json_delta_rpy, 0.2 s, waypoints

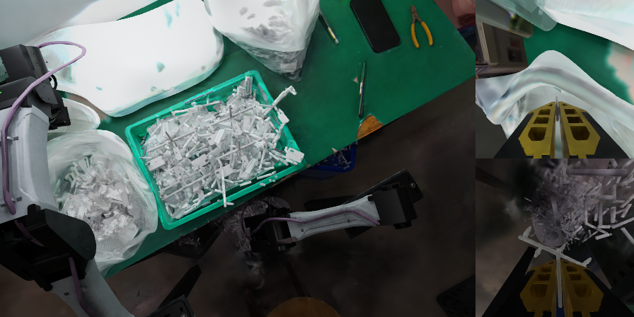R 52 -114 -496, 0 0 -100, 86 50 0, 4. L 551 310 69, 32 50 -80, -13 -82 -56, 4. Camera 152 0 749, 15 -8 -99, -48 -88 0

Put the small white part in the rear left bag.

{"right": {"position": {"x": 1.0, "y": 3.1, "z": 0.0}, "rotation": {"roll": 0.3, "pitch": -0.1, "yaw": 0.0}, "grip": 0.00}, "left": {"grip": 0.00}}
